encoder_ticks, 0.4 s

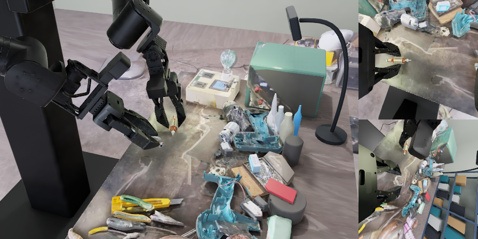R joints 39 -32 25 -114 -8 14 -11, 222 -136 118, 67 30 -68, 47 -88 7, 40. L joints 2 12 -62 -93 -52 74 -39, 200 62 24, 18 5 -98, -95 -26 -18, 27. Camera 498 -788 673, -26 78 -57, 95 31 0
2497,1686,2333,750,1960,2204,1925,40,2073,2179,1345,986,1453,2895,1599,27

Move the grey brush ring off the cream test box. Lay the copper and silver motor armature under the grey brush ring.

2497,1686,2333,750,1960,2204,1925,28,2074,2172,1349,999,1456,2891,1605,52
